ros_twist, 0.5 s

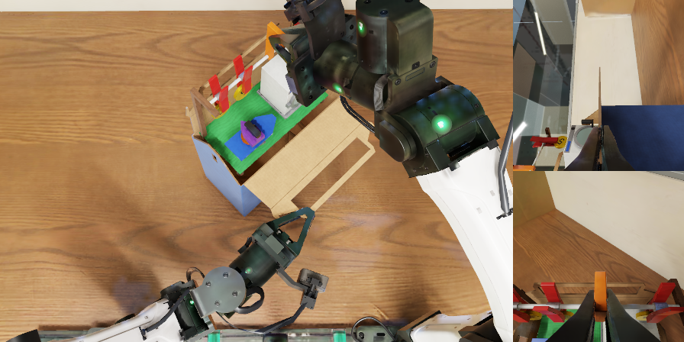R 393 5 408, 65 63 -43, 69 -72 -2, 8. L 204 -43 220, 69 -72 0, 1 0 -100, 3. Camera 53 36 883, 32 0 -95, 0 -100 0

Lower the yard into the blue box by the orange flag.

right_twist: {linear: {x: 0.001, y: 0.003, z: -0.105}, angular: {x: -0.02, y: 0.00, z: 0.00}}
right_gripper: {position: 0.000}
left_twist: {linear: {x: 0.002, y: 0.000, z: 0.001}, angular: {x: 0.00, y: 0.00, z: 0.00}}
left_gripper: {position: 0.000}
